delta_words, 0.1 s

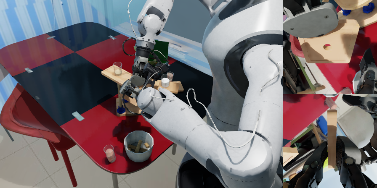R -24 571 765, -22 81 -55, 30 -48 -83, 12. L -27 591 731, -30 48 83, 80 60 -6, 102. Camera 851, 0 63 78, 100 0 0

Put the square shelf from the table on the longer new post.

R left 1 up 1 away 2 tipaway 0 close 12 L right 6 up 12 near 19 tipaway 0 open 1
